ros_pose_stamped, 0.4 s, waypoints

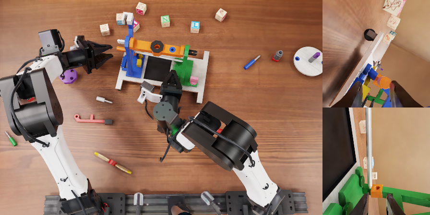R 401 0 73, 99 -12 -10, 9 -9 99, 18. L 498 216 62, 42 -85 -33, 50 -9 86, 30. Camera 37 35 886, 30 0 -95, -1 -100 -1
right_pose: {position: {x: 0.4013, y: -0.0005, z: 0.0726}, orientation: {x: 0.574, y: 0.470, z: 0.462, w: 0.486}}
right_gripper: {position: 0.0184}
left_pose: {position: {x: 0.4976, y: 0.2162, z: 0.0624}, orientation: {x: 0.737, y: 0.347, z: 0.013, w: 0.580}}
left_gripper: {position: 0.0297}

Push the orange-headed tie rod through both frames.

right_pose: {position: {x: 0.4014, y: 0.0002, z: 0.0726}, orientation: {x: 0.575, y: 0.470, z: 0.462, w: 0.485}}
right_gripper: {position: 0.0175}
left_pose: {position: {x: 0.5018, y: 0.2167, z: 0.0692}, orientation: {x: 0.736, y: 0.332, z: 0.022, w: 0.589}}
left_gripper: {position: 0.0302}
